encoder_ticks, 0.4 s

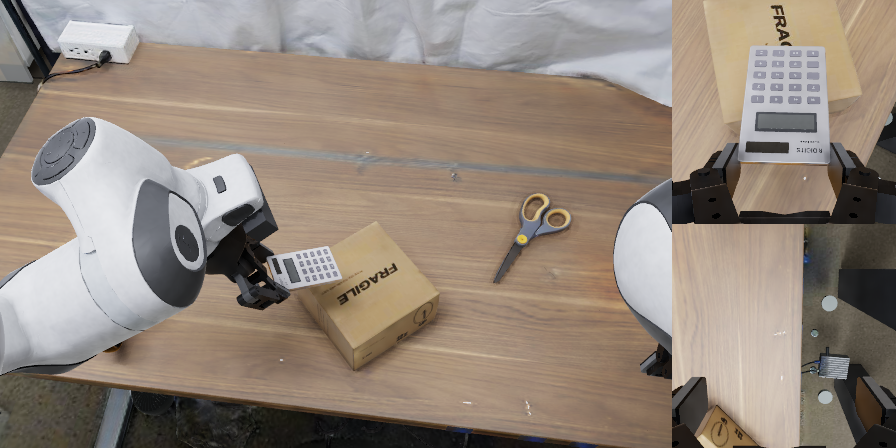R joints -1 -41 -1 -154 0 113 44, 328 -256 302, 1 1 -100, -100 1 -1, 85. L joints -22 -23 15 -161 -35 150 38, 402 149 201, 21 -41 -89, -88 -47 1, 52. Camera 23 24 878, 56 6 -82, 11 -99 0
2037,1576,2040,295,2053,3333,2549,85,1801,1782,2216,211,1653,3756,2479,52

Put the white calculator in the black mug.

2037,1576,2040,295,2053,3333,2549,85,2109,1853,2026,436,2245,3402,2209,11
